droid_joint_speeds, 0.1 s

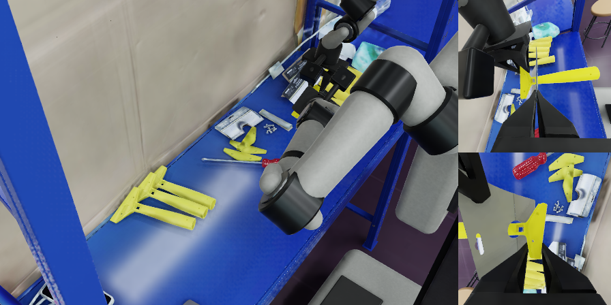R joints -100 37 -121 -99 47 13 -26, 354 -122 127, 5 21 -98, 99 9 7, 24. L joints -35 62 -75 -140 7 24 -8, 296 -47 159, 30 -75 -59, -93 -9 -35, 1. Camera -144 867 1081, 42 -53 -74, -79 -62 0

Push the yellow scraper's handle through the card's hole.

[0.14, -0.01, -0.09, 0.05, -0.35, 0.06, 0.06, 0.91, -0.08, -0.64, -0.35, 0.39, 0.06, 0.27, 0.39, 1.00]
